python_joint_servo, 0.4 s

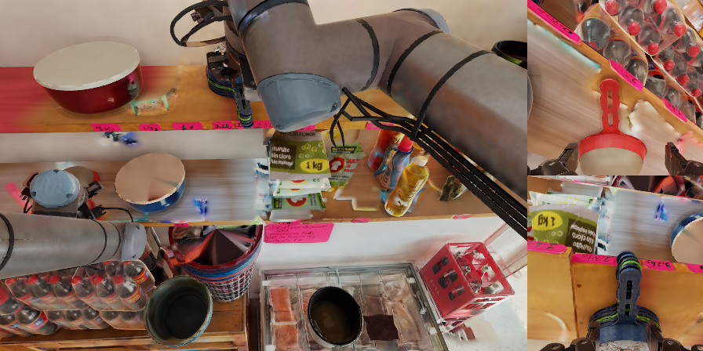R joints 112 -89 88 -128 -100 13, 562 16 466, 65 7 -76, -11 99 0, 50. L joints 87 -70 130 -180 -64 -35, 567 523 84, 49 42 -76, -64 77 0, 87. Camera 49 7 744, 67 -3 -74, -4 -100 1
right.servo_j([1.961, -1.561, 1.542, -2.237, -1.748, 0.227])
right.gripper.move(0.050)
left.servo_j([1.513, -1.220, 2.260, -3.148, -1.116, -0.619])
left.gripper.move(0.087)

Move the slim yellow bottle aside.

right.servo_j([1.751, -1.896, 1.965, -2.488, -1.684, 0.115])
right.gripper.move(0.051)
left.servo_j([1.460, -1.538, 2.399, -2.946, -1.089, -0.669])
